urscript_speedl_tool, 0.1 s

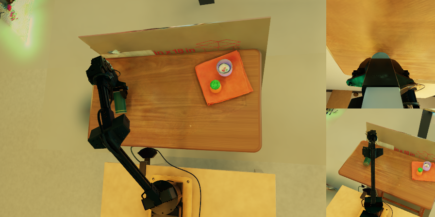R -434 835 197, 0 87 -49, 100 2 5, 39. Camera 879, -30 94 16, 95 30 0

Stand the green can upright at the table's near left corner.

speedl(in_tool([-0.057, -0.020, -0.011, 0.04, 0.66, -0.02]), a=5)
rq_move(255)
